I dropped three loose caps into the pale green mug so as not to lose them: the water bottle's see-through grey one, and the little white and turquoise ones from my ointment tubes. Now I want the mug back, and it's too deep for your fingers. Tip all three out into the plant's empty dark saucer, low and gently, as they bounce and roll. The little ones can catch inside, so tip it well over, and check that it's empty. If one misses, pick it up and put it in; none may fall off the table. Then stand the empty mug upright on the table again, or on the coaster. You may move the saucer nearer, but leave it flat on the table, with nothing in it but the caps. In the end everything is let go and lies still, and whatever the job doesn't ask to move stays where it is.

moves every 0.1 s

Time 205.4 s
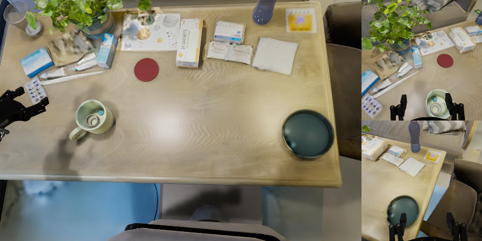C575 R613645278469559575593504535070e600636165 L397652307532560573592498461070e397652194

R496507509499495499495 L501515497502499500488
R492514518498489498495 L501529494503499500488
R486526529497481496488e540476520 L503546491503499498479e526511472
R483536535497477495490e549469530 L503554491503499498485e527508470
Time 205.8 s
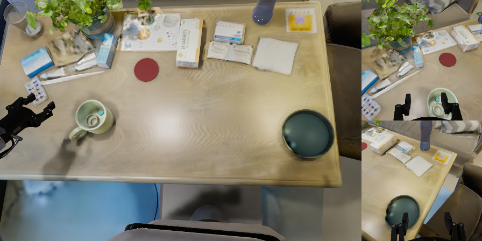C575 R609651286459561568586500552061e609631171 L397663306531556577593501462052e405656189

R481549535494475494485 L502561489501498498481
R481555534494474494490 L503560491501498498488
R482557532495474494486 L503550493501499498488
R484558529495476495491 L502541494501499499493
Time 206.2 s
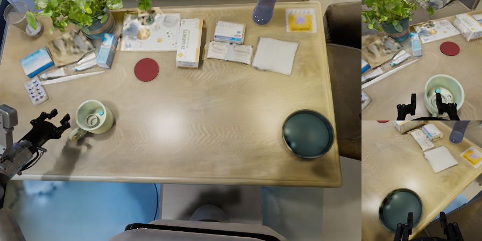C575 R601671298444567549565499576047e625621188 L398682303531553579593500463036e414659182

R482551524496480496488 L501523497500499499495
R496534514498488495492e520446559 L501509498
R511522506499493494495e506487529
R500529508497490495500
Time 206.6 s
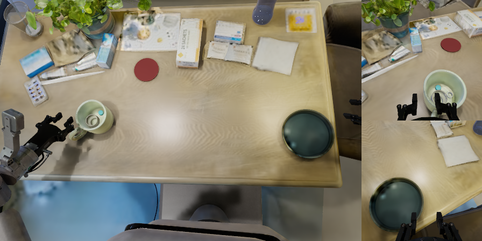C575 R599690302440574532548500588036e632609209 L398688302531553579593499464032e416660182

R486531518499489499500
R481530527501486499500e482563533
R484519525502491501500e486542527 Le497497497
R488499520504497502500 Le497497497
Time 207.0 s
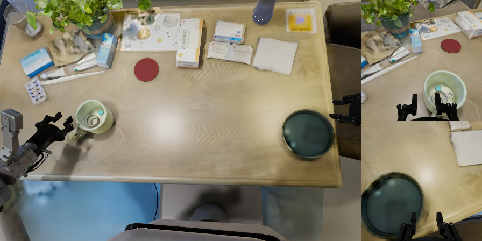C575 R595700306438575523536502593036e628626216 L398688303531553579593499464032e416660181

R499495508 L500502499
hold
hold
hold
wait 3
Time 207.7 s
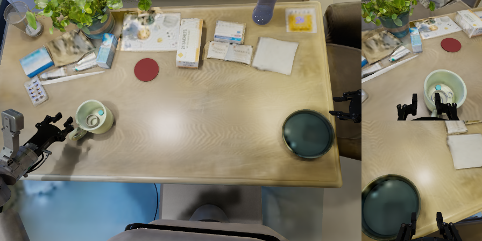C575 R595699308438574524536499593036e627627217 L398688302531553579593499464032e415660182

R490510498 L505508510
R481519497 L509517520
R476525496 L512520523501500501500
R480526497498500501500 L510520521
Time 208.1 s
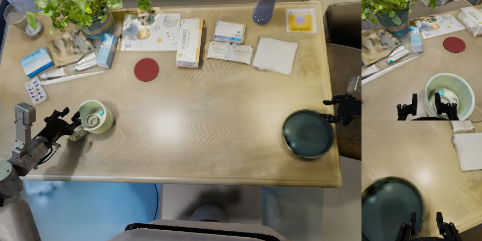C575 R589706307438575524535499594036e626630217 L401695309529553579594501465032e415662185

R485522499 L509518515
R489517502 L506516512
R492513503 L504513509
R494512502 L503511508
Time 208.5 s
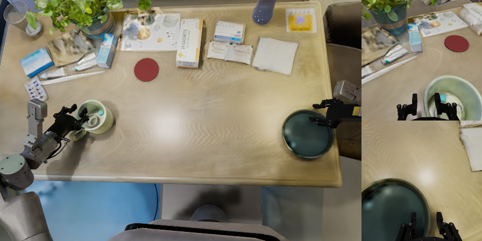C575 R585713307438575523536501593036e623634218 L403701313530553579594501465032e416664189

R497506502e500500503 L502505504
R498502501e501497502 L501501502
hold
hold
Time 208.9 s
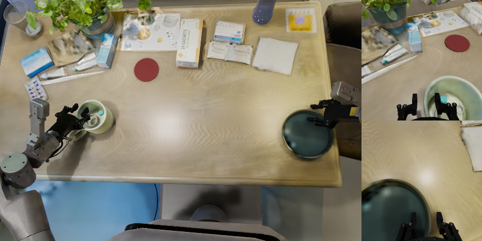C575 R584714308438575523536501593036e623634219 L403702314530553579594501465032e416664190

hold
hold
R500500500500500500464 L500500501500500500468
R500500500500500500464 L500500500500500500468
R500500500500500500476 L500500500500500500479
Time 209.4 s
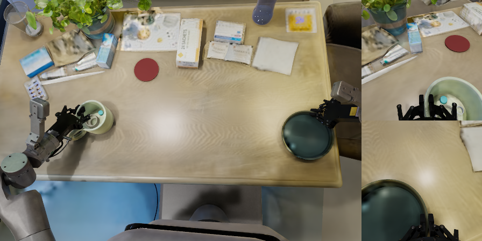C575 R584714308437574523536501593006e623634219 L403702314530553579594501465008e416664190

R500500500500500500494 L500500500500500500492
R500500500500500500494 L500500500500500500492
R500500500500500500494 L500500500500500500492
R497492501494501502494 L509489503500503500492
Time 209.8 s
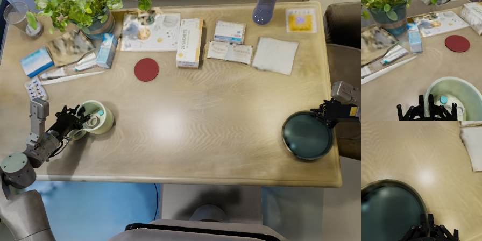C575 R584714308437574523536501593006e623634219 L403702314530553579594501465009e416664190

R494485503489502505494 L518477506500506500492
R474477518493507504495 L537471514501515500492
R455475530498511502500 L550472520502521500492
R439480532501511502500 L557478522501522500492
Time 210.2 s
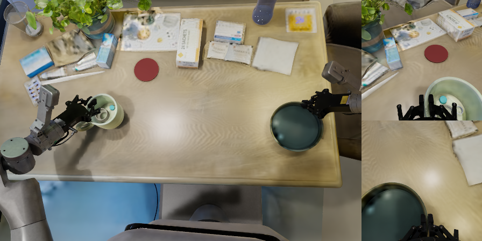C575 R573707315438575523547512587004e621637224 L419694319546554571584500446008e410663197

R437488533501512502500 L557482521501522500492
R434497532501511502496 L559485520501522500492
R433503531501511502496 L559486521501521500492
R444510524500509502496 L560486520503520502492
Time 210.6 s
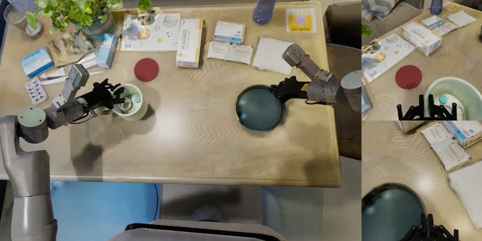C575 R550708327443574535562511578004e612648229 L443690326564554554565500424008e405662212

R455514518500507502496 L559486518505520504492e491492545
R475515511500504501496 L561486515508520507492e493491541
R485513504 L559487513511519511492
R495508502500500501528 L561485511515519512492
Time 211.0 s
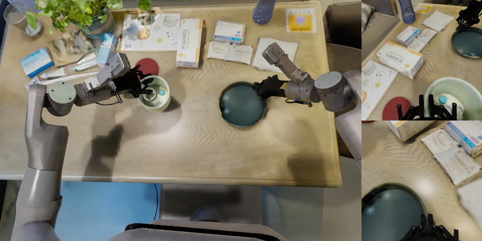C575 R541713331444574537565512575006e604653232 L466687332570557542541516410008e404660228

R498503501500500500528 L563483510518519512492
R499501500500500500522 L563485507520518511492
R499500500500500500506 L562486504521518510492
R502486498 L560488501521517509492
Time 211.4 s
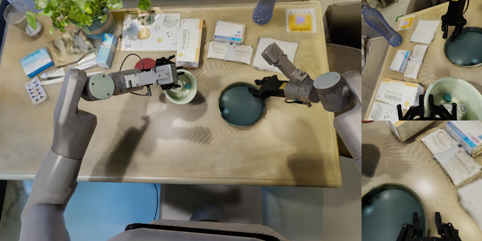C575 R541713331444574537565512575030e605653232 L489683335570559541513546412008e409660238

R505472497 L559489501522516508492
R516455497502499500500 L557492499523516507492
R525447495503498500500e520484490 L556493498523516506492
R537447495505497500500e525479486 L554497498523515505492
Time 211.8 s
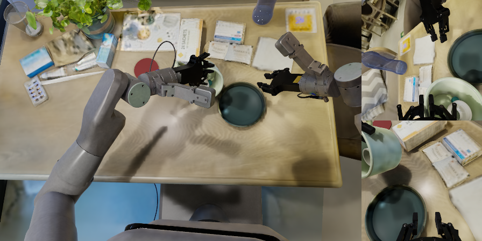C575 R547695329442572538563511577030e611648229 L511682335573553543488572431008e415661245

R542451494507496500500 L554498498524515504492
R550458494507495499500 L551501497522514502492
R554461493507495499500 L547502498519512501492
R557468494505497499500 L538503500514509501492
